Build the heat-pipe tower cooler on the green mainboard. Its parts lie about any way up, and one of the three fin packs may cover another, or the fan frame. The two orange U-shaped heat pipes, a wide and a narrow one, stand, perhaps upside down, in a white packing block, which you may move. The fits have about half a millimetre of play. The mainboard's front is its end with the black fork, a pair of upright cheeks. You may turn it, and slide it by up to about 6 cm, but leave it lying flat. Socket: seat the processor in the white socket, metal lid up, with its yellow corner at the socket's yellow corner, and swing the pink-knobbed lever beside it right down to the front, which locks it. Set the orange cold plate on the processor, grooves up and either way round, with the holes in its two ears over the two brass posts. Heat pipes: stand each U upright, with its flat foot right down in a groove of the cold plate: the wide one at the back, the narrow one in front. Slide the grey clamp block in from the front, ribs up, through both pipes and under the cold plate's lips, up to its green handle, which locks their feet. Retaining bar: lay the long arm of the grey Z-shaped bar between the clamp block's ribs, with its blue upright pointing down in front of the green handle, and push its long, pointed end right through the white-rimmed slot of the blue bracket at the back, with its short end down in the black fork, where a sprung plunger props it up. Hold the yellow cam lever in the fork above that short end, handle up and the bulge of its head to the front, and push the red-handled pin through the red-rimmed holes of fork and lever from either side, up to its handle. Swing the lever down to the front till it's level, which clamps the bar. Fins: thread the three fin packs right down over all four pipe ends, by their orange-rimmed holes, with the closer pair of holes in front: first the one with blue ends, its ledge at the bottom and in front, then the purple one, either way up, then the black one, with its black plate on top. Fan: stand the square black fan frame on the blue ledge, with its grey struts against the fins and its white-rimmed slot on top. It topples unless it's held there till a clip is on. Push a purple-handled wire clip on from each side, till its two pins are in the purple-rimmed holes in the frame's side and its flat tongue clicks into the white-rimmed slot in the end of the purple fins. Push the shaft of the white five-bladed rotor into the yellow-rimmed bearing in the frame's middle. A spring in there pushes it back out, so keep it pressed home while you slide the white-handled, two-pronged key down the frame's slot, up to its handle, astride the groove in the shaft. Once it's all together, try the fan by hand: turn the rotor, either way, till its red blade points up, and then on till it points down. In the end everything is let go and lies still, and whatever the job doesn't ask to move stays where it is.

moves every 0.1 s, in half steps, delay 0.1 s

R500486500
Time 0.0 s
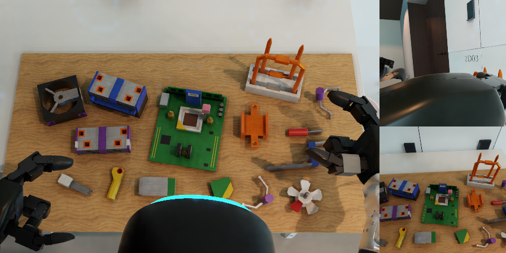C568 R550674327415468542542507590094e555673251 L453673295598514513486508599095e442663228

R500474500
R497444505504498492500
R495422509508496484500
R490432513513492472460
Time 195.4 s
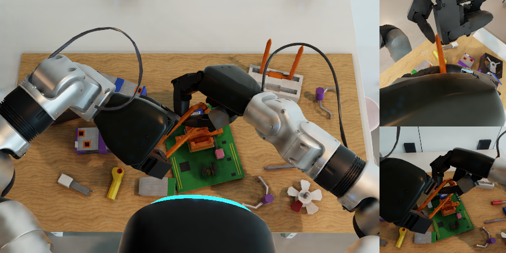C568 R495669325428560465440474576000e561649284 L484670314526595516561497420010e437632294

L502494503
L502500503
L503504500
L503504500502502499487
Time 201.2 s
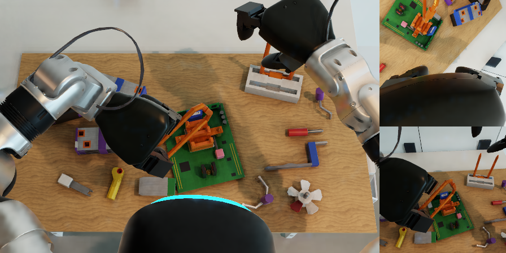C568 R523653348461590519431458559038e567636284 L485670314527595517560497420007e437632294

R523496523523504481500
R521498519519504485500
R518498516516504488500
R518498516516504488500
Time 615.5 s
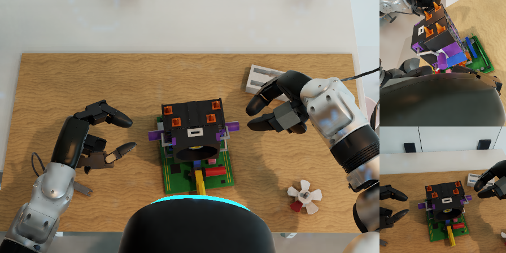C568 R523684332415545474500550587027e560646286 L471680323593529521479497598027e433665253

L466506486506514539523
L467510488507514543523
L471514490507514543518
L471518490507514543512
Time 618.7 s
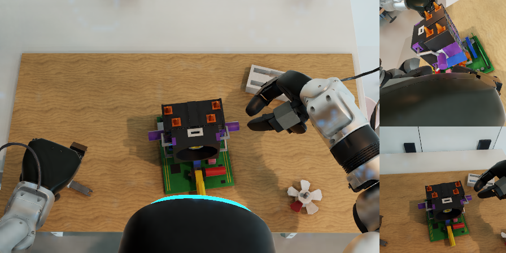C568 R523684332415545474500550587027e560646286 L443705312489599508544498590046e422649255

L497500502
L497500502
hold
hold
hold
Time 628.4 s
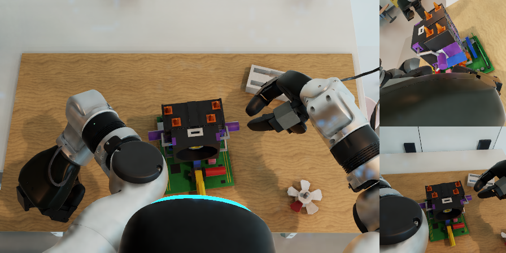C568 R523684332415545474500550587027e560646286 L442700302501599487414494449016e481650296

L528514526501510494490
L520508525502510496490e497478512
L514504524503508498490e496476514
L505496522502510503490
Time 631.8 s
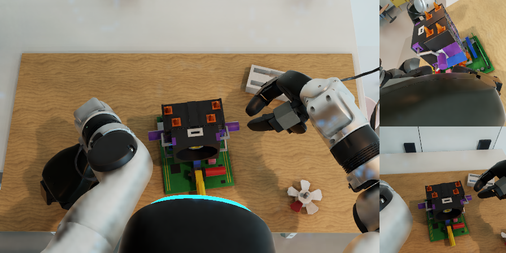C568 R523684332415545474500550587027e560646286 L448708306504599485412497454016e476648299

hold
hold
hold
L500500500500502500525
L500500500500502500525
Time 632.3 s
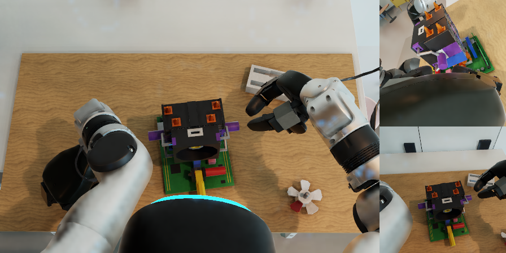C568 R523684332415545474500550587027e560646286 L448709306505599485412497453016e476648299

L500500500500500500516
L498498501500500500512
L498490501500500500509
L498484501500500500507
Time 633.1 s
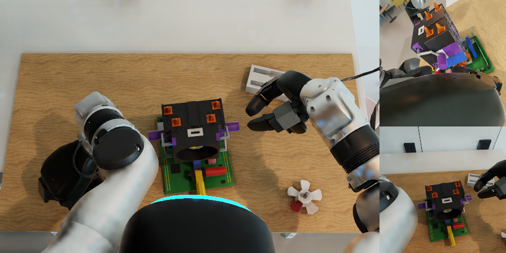C568 R523684332415545474500550587027e560646286 L448704307505599486411498454029e479646299

L494472502
L496486501e499484506
L498494501e497488505
hold
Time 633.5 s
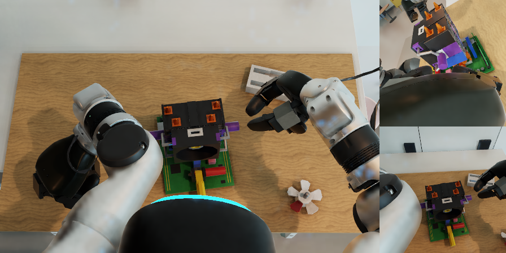C568 R523684332415545474500550587027e560646286 L448700307505599486411498454030e480643300

hold
hold
hold
hold
hold
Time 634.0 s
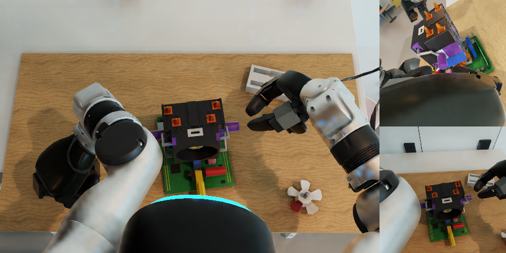C568 R523684332415545474500550587027e560646286 L448700307504599486411497454030e480642300

hold
hold
R507490502
R514480504
R517470512512492493500
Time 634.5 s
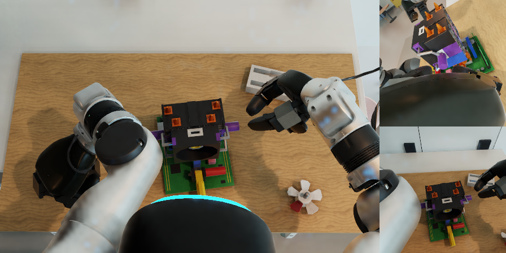C568 R523683332415545474499550587027e561646286 L448700307504599486411497454030e480642300

R517466518524486486500
R512466521533480481500
R506470521535480480500
R505472522535480480500
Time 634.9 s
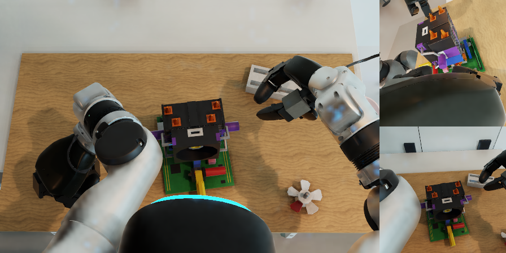C568 R526677335420555474496538592027e563642286 L448700307504599486411497454030e480642300

R505472522535480480500
R505472522535480480500
R505472522535480480500
R503472523537480478500
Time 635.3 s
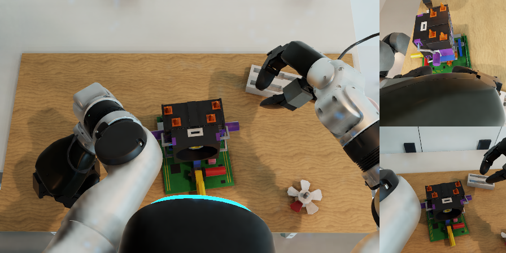C568 R527673338430568477488520597027e564640286 L448700307504599486411497454030e480642300

R503474523538480480500
R503474523538480480500
R503472523538480480500
R503470523535480480500
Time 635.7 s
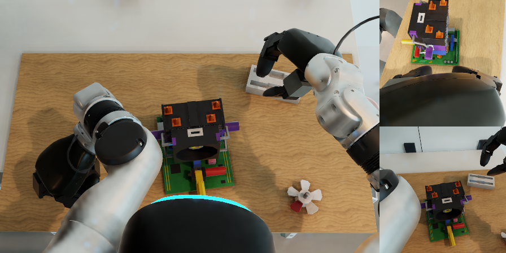C568 R527669341441579485477502597027e565638285 L448700307504599486411497454030e480642300

R503470523535480480500
R505470522538480480500
R505470522538480480500
R503470523538480480500
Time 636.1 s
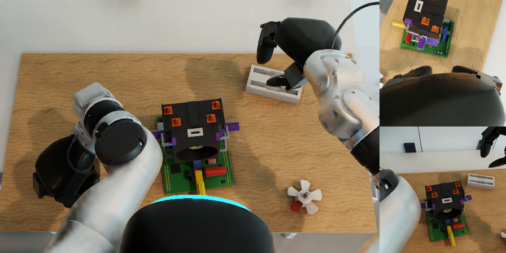C568 R528665345452588495465486593027e566636284 L448700307504599486411497454030e480642300

R502470522535480480500
R505470522538480480500
R507470525538482480500
R507470525538482480500
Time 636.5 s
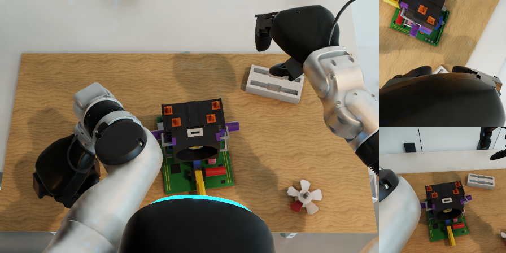C568 R527660348462592509451472583027e567635284 L448700307504599486411497454030e480642300

R507470525535482480500
R507470522535482480500
R507470522536482481500
R507470522538482480500
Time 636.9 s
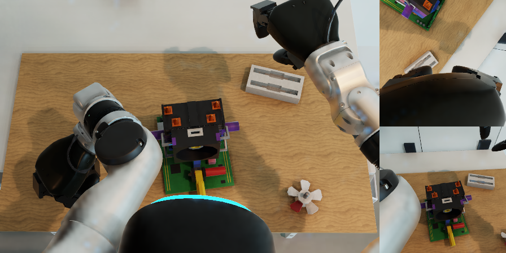C568 R528656352472592526437462567027e567634284 L448700307504599486411497454030e480642300

R506470523538482480500
R508476519529486485500
R508482514518490491500
R506488508509496495500
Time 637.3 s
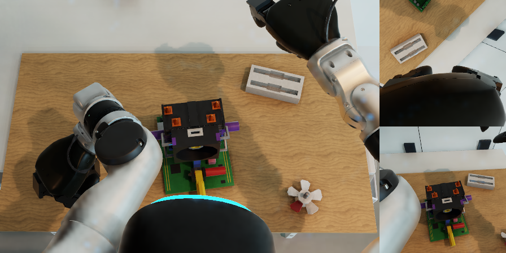C568 R528653354476589538427458554027e567633284 L448700307504599486411497454030e480642300

R505490506
R504492505
R505492503
R505492503
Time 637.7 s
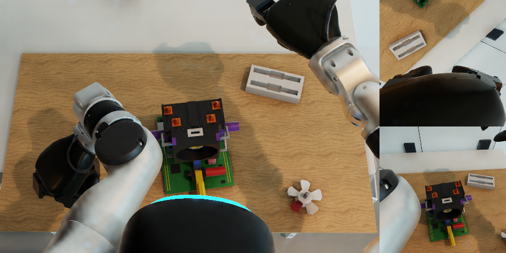C568 R528652355477589539426458552027e567633284 L448700307504599486411497454030e480642300

R504492505
R504494505
R502494503
R501496502
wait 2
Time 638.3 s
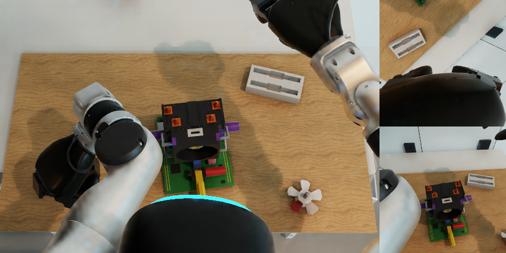C568 R529651355477589540426457552027e567633284 L448700307504599486411497454030e480642300

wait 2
L498488501
L498474501
L478442515507504512500
L457416527514506524500
L441410535522508534511
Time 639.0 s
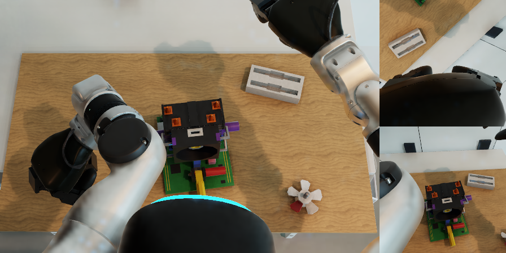C568 R529651355477589540426457552027e567633284 L445692310500600491411496455030e482639300

L435416537524508537511
L433420538526508538509
L432418544528508539507
L432414544528510539506
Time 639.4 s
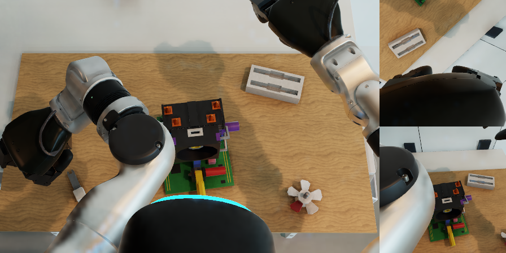C568 R529651355477589540426457552027e567633284 L434679317480598507411484457035e483637300

L437412546530510538506
L439408549531512539505
L439408549531512539505
L438412547530512540505
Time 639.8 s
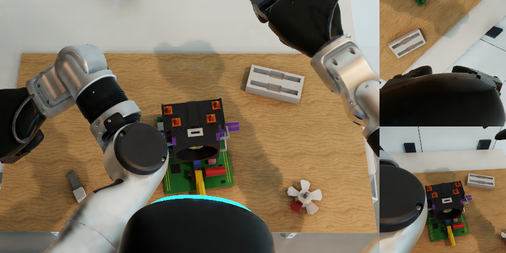C568 R529651355477589540426457552027e567633284 L424665324461589524414474457037e480641300

L437414546530510540500
L438416547530510538500
L439416546530510538500
L448416547528512539500e462502507
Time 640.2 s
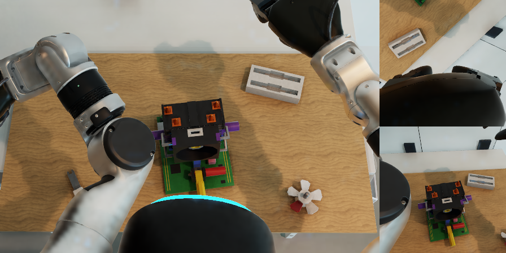C568 R529651355477589540426457552027e567633284 L412652331445573541418463456037e475640302

L458414547528514539500e464506503
L482412542527516540500
L502412537524518540500
L524412527522520541500
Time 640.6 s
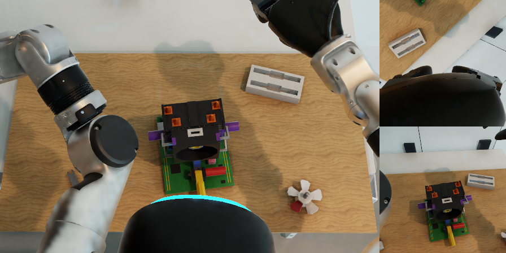C568 R529651355477589540426457552027e567633284 L407638338435552556424453455037e471641302

L539410520520520541500
L552408514518522542500
L554406510518520542500e507528489
L557408511518520542500e500528490
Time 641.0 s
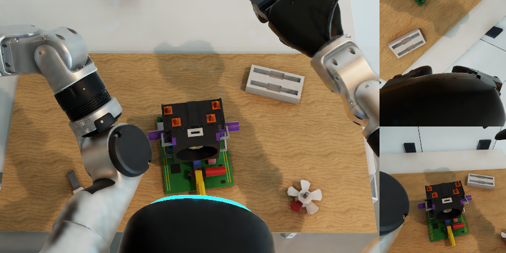C568 R529651355477589540426457552028e567633284 L414624341433530568431440459037e474643301

L561406513520524541500
L562410514518524539500
L562412514517524540500
L562414514517522540500
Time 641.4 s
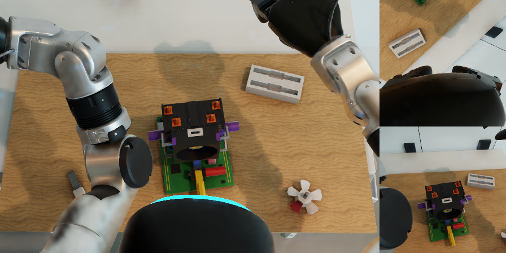C568 R529651355477589540426457552028e567633284 L423609344439507579441430461037e474646300

L564416513517522540500
L561416513517522540500e481498505
L560414511517522540500e475494507
L564420513516524539500
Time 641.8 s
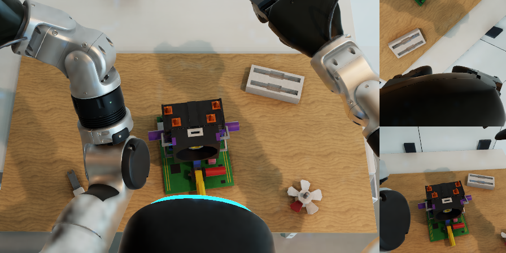C568 R529651355477589540426457552028e567633284 L433594346450485585454421459037e473645301

L568428515514526537500
L572440507513524538500
L575454501511524540500
L553476499507516525500
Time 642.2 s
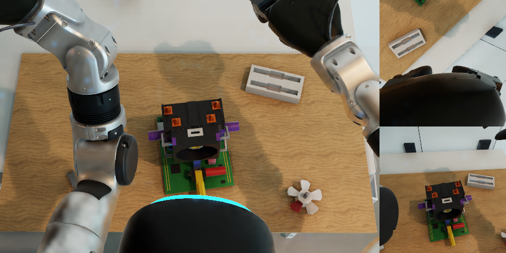C568 R529651355477589540426457552028e567633284 L445583348468470590468414460037e470645301

L553494493506516523500
L562506488504516525500
L560508488503516523500
L563508483503514523500
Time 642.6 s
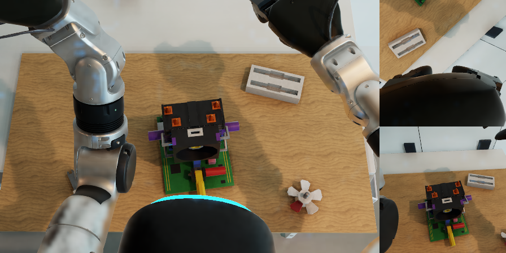C568 R529651355477589540426457552028e567633284 L454583347479464591477411460037e470648300

L567514482503514526500
L567516482502514524500
L567516482502514524500
L571518479503516526500
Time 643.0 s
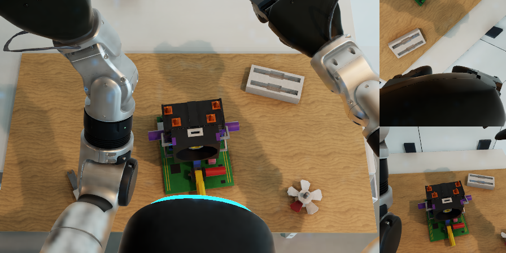C568 R529651355477589540426457552028e567633284 L467586344494461592490409461037e469654297

L565518482502514524500e487520487
L565518482502514524500e487516490
L567520482500516526500
L562520484499516521500
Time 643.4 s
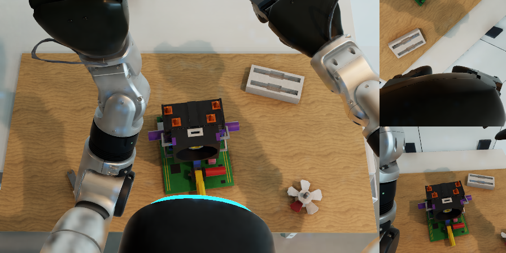C568 R529651355477589540426457552028e567633284 L481589341510461592503408461037e468657295

L562518484500514523500
L564518484502514524500
L557518485500512523500
L559518484500512523500
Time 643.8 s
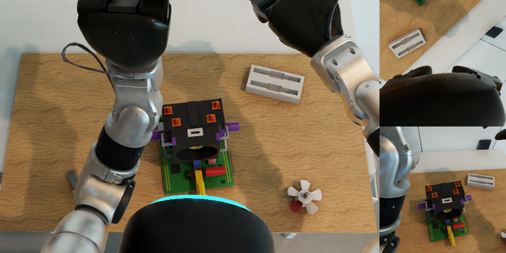C568 R529651355477589540426457552028e567633284 L494593339525464590515410460037e468658294

L560520485500512526500
L557518488500512523500e488496504
L557520488500512523500e489492506
L560518488497514522500
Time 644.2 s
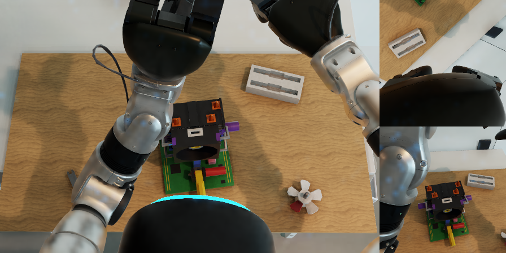C568 R529651355477589540426457552028e567633284 L506596335538468587528414457037e467658294

L555516489498514520500
L555518489497512522500
L558522489497512525500
L548518490498512520500
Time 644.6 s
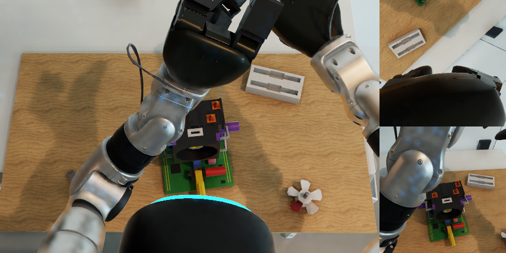C568 R529651355477589540426457552028e567633284 L519601333551477583538419455037e467656295

L541528488497512522500
L537540483497512525500
L529534485498510520500
L516540482497508518500e477500500
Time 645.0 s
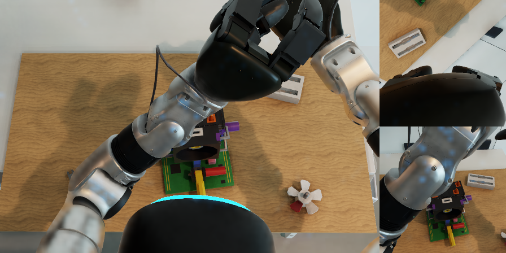C568 R529651355477589540426457552028e567633284 L527608330559486579547426452037e467656296

L508550481496508521500e469506497
L505554478495508519500
L504554473494510518500
L503554475495508519500
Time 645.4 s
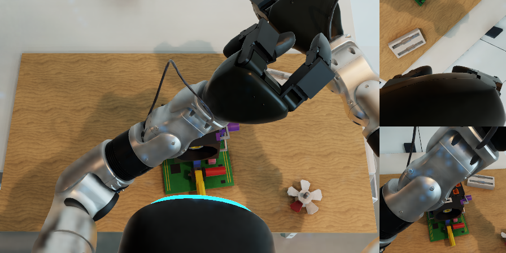C568 R529651355477589540426457552028e567633284 L531619326565498576557434450037e462657295

L501554476496508521500
L503554475496508521500
L503556475496508521500
L504552476498508520500
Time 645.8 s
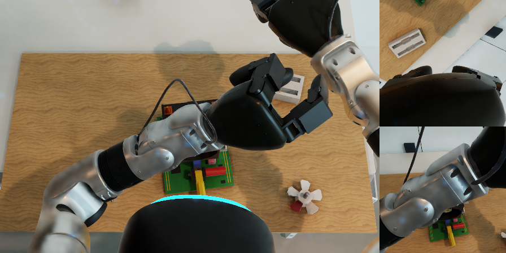C568 R529651355477589540426457552028e567633284 L533634320569514571565445448037e458659293

L504552476498508520500e482498497
L504554476497508522500e484496500
L505552478496506521500
L508550478497506518500
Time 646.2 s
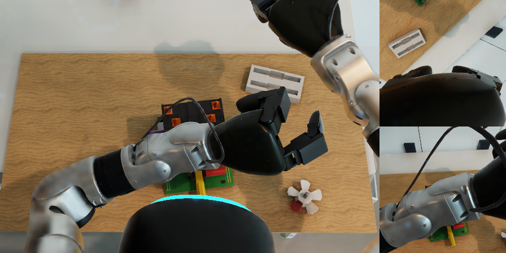C568 R529651355477589540426457552028e567633284 L535646316569526568571456445037e455659292

L508554478496506521500
L508554481496506521500
L508556481496506521500
L509558483496506521500e504496505
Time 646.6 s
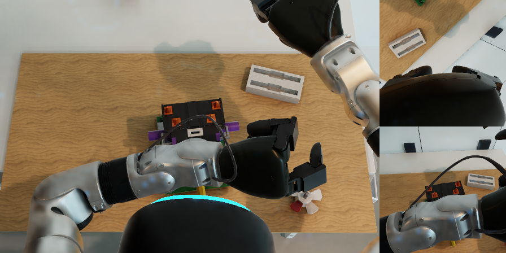C568 R529651355477589540426457552028e567633284 L537658310568538563574467441037e455659292

L509556483496506521500e506492508
L512554480496506521500
L513556482493504521500
L515552480493504521500
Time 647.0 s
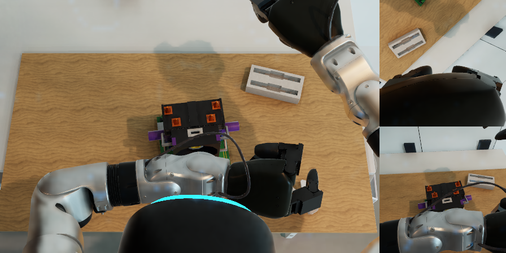C568 R529651355477589540426457552028e567633284 L538674305562553558575482436037e457659293

L516552482496506521500
L516554482496506521500
L518554483496506521500e532494508
L519550492495502517500e537494508
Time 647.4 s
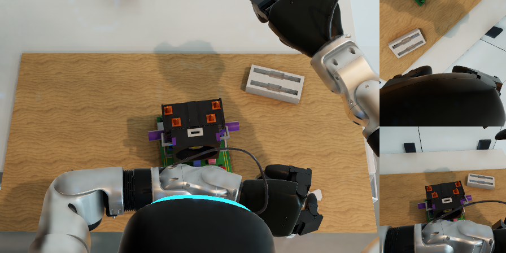C568 R529651355477589540426457552028e567633284 L540685301556562554573493432037e461660293

L523540500493500511500
L524532504492498506500
L522520505494498502500
L519512505494498499500
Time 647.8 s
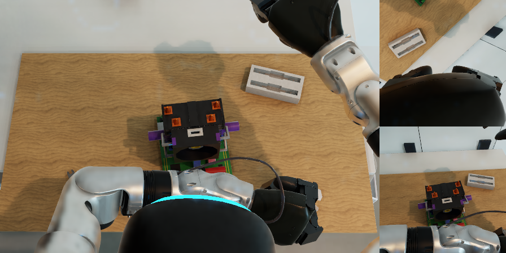C568 R529651355477589540426457552028e567633284 L542696299549569553571502430037e467659293

L519506505495498497500
L517498505495498497500e518492503
L518494506495496494500e517490505
L518492506494496492500
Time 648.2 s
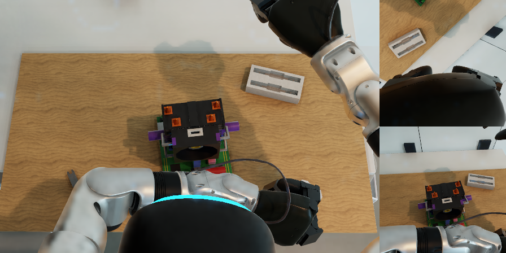C568 R529651355477589540426457552028e567633284 L543699300548571553570506429037e470659293

L521492507493496491500
L520490509493496491500
L523488510494494489500
L520486509494494489500
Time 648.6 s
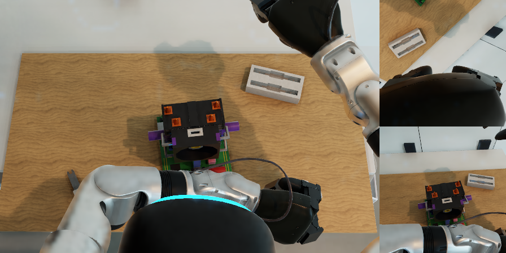C568 R529651355477589540426457552028e567633284 L544701301547571552570505429037e472658293

L517484505494496489500
L516482500493496491500
L517480499493496491500
L516480500493496491500
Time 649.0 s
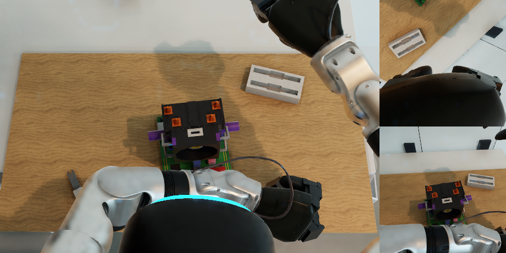C568 R529651355477589540426457552028e567633284 L544702302548571552570505429037e473659293

L516480500493496491500
L513484500495496491500
L507490499498498494500
L504494499
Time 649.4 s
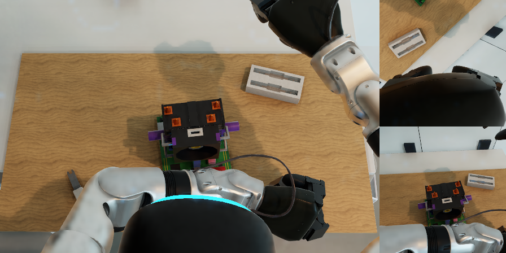C568 R529651355477589540426457552028e567633284 L546700302549570551572501430037e473659293

L503494500
hold
hold
hold
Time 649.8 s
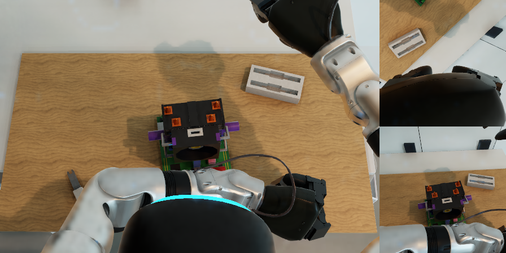C568 R529651355477589540426457552028e567633284 L546699301550570551572500430037e474658293

Le511476514
Le526454526
L497506500e540440527
L493512498495496504500e538452516
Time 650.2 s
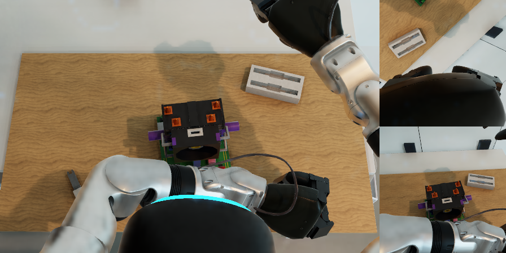C568 R529651355477589540426457552028e567633284 L548698300552569550570499429037e476654295

L489510509500494503500
L491504520505494503500
L497498518507496502500
L498498517507498502500
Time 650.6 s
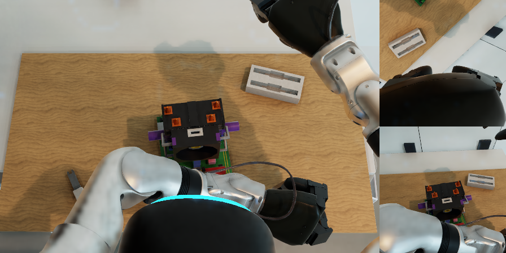C568 R529651355477589540426457552028e567633284 L547699300550571550571498430037e479650297

L499498508
L499498506
hold
hold
